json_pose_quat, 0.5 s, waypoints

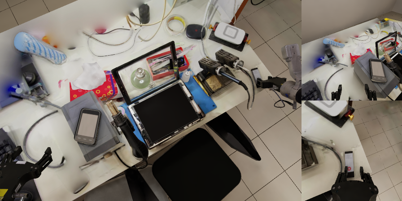R 422 -748 32, 51 -19 -84, -19 -98 11, 38. L 405 72 242, 66 -26 -71, -36 -93 0, 68. Camera 325 -200 756, 22 -11 -97, -32 -95 3
{"right": {"position": [0.422, -0.748, 0.032], "rotation": [0.080, 0.956, -0.075, 0.271], "gripper": 0.038}, "left": {"position": [0.405, 0.072, 0.242], "rotation": [0.072, 0.908, -0.170, 0.376], "gripper": 0.068}}

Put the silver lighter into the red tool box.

{"right": {"position": [0.406, -0.745, 0.031], "rotation": [0.057, 0.960, -0.067, 0.267]}, "left": {"gripper": 0.069}}
